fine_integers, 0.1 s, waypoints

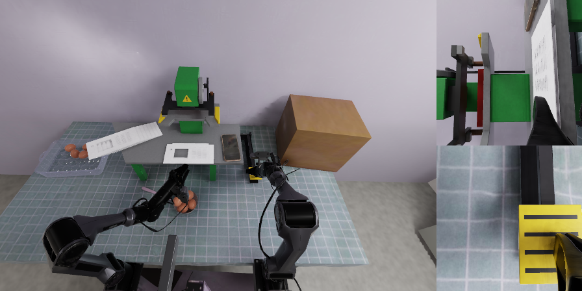R 416 -288 85, 47 1 -88, 2 -100 0, 0. L 352 55 205, 86 -52 -1, -1 1 -100, 32. Camera -69 -65 893, 63 -2 -78, 0 -100 3
41608,-28777,8534,-30410,-252,-7582,0,35194,5492,20472,-9054,16039,-15888,3219

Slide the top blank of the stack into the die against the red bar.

41682,-28788,8611,-30406,-249,-7736,0,33866,5989,20770,-9046,15918,-15917,3260
